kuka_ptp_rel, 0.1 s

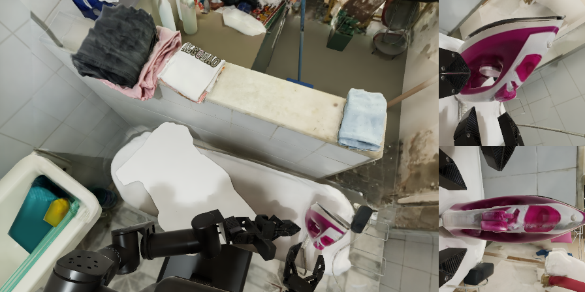R joints 52 -22 6 -102 -16 -39 -22, 247 -342 92, 96 -21 -18, -21 -98 -1, 79. L joints -10 13 -62 -107 -25 20 -20, 297 -259 136, 33 -87 -36, -87 -13 -48, 0. Camera 233 13 1012, 29 10 -95, 33 -94 0

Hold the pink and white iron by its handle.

R: PTP_REL {A1 -1.20, A2 -0.28, A3 -0.10, A4 -0.24, A5 -0.23, A6 1.82, A7 -0.13}
R: GRIP(68.3)
